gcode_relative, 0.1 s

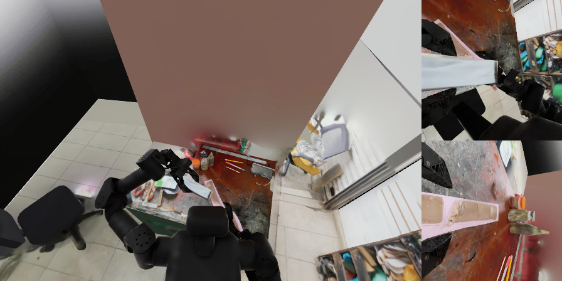R 319 -64 2, 82 33 -46, 38 -93 0, 80. L 317 69 241, -30 -56 -77, -89 46 1, 58. Camera -108 -12 1156, 64 0 -77, 3 -100 2

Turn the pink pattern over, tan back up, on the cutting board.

T1 G91 G1 X-5.0 Y-2.7 Z13.0 A1.4 B-1.5 C0.4 S80.0
T2 G91 G1 X0.0 Y0.0 Z0.0 A0.0 B0.0 C0.0 S16.7
